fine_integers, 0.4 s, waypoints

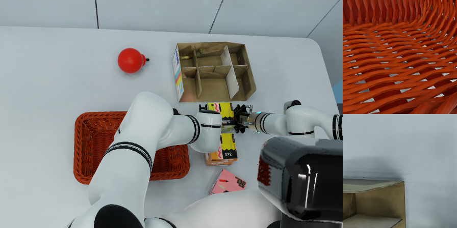R 376 -169 12, 47 14 -87, -88 4 -46, 0. L 377 -70 12, 44 -24 -87, 89 0 45, 0. Camera 3 205 928, 39 -17 -91, -9 -98 15
37557,-16850,1180,-18847,18988,-3281,0,37685,-7039,1200,19158,18081,2184,0

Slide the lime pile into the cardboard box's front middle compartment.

37278,-15482,1865,-18797,18969,-2925,0,37369,-8179,1939,19149,17930,1955,0
